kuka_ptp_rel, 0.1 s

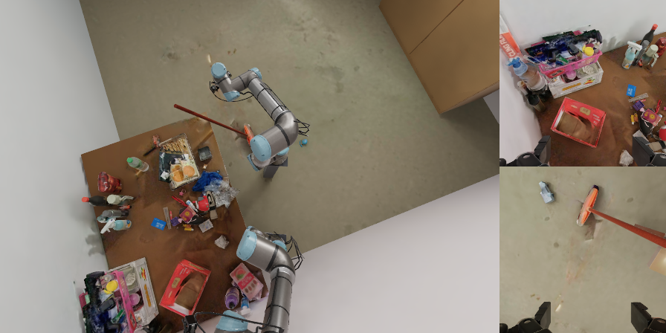R joints 34 -94 111 -122 -95 -13, 375 -667 1031, 8 -27 -96, 69 71 -15, 87. L joints -24 -91 -29 -138 65 -116, 370 529 1496, 46 0 -89, 1 -100 0, 87. Camera 162 122 2456, 1 -19 -98, -100 -5 0

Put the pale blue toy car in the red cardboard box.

R: PTP_REL {A1 -3.30, A2 0.49, A3 3.73, A4 -4.56, A5 2.18, A6 -3.94}
R: GRIP(87.6)
L: GRIP(87.6)
